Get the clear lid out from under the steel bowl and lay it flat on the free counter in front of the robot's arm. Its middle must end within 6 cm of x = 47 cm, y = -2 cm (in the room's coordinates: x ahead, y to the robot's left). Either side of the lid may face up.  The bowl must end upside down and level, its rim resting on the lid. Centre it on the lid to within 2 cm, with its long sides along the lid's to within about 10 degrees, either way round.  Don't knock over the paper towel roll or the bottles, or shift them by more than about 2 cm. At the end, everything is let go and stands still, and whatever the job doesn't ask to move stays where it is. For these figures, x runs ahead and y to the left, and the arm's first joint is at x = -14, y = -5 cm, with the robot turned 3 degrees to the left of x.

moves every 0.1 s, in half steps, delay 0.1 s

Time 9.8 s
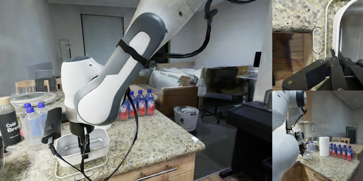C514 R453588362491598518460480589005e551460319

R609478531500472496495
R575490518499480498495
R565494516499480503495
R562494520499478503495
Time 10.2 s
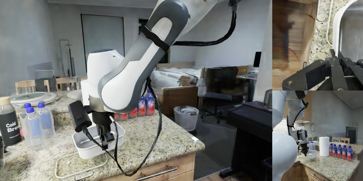C514 R469585368493598516449482584005e561454317

R573492528499474503495
R555490523502480504495
R557488527502480504495
R561488527502476504495
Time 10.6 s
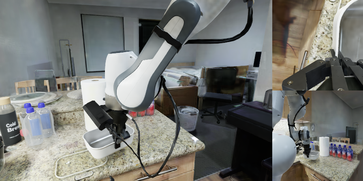C514 R480586371492599514440484578005e566451316

R569488529502474504495
R554488526502480504495
R557488527502480504495
R559488528502476504495
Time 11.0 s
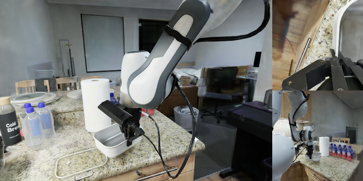C514 R491586375490599513432484571005e571449314

R568488532502474504495
R551488528504480503495
R554486530504480503495
R557486531504476503495
